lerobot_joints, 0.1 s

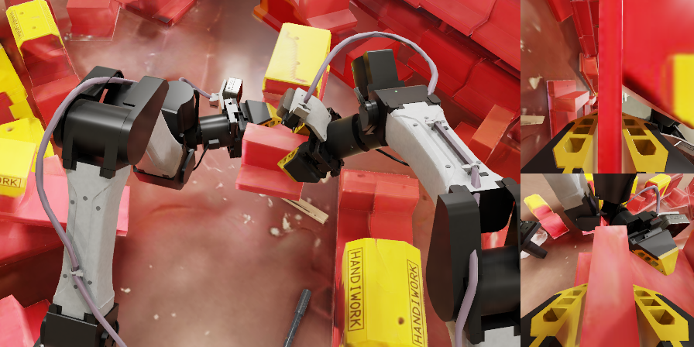R joints 31 132 112 -45 -47 -55, 388 117 232, -13 78 -62, 99 14 -4, 37. L joints 7 131 54 73 62 -87, 473 169 194, 57 -82 -4, 3 -3 100, 16. Camera -127 -43 934, 54 22 -81, 38 -93 0
{"right_j1.pos": 31.1, "right_j2.pos": 132.0, "right_j3.pos": 111.8, "right_j4.pos": -45.0, "right_j5.pos": -46.6, "right_j6.pos": -54.8, "right_grip.pos": 39, "left_j1.pos": 6.8, "left_j2.pos": 131.3, "left_j3.pos": 54.3, "left_j4.pos": 72.6, "left_j5.pos": 62.0, "left_j6.pos": -87.0, "left_grip.pos": 17}

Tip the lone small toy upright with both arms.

{"right_j1.pos": 31.1, "right_j2.pos": 132.0, "right_j3.pos": 111.8, "right_j4.pos": -45.1, "right_j5.pos": -46.6, "right_j6.pos": -55.0, "right_grip.pos": 35, "left_j1.pos": 6.9, "left_j2.pos": 131.3, "left_j3.pos": 54.3, "left_j4.pos": 72.6, "left_j5.pos": 62.2, "left_j6.pos": -87.0, "left_grip.pos": 0}
